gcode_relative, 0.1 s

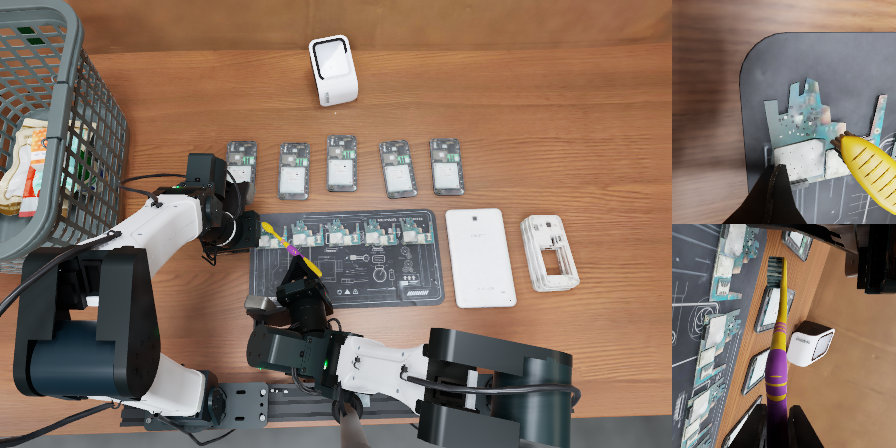R 229 90 85, 93 14 -35, 30 27 91, 11. L 288 186 21, 7 -29 -95, 2 -96 29, 0. Camera 63 32 783, 32 -1 -95, -3 -100 0

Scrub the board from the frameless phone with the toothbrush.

T1 G91 G1 X0.0 Y0.0 Z0.0 A0.0 B0.0 C0.0 S0.0
T2 G91 G1 X0.0 Y0.0 Z0.0 A0.0 B0.0 C-0.3 S0.0
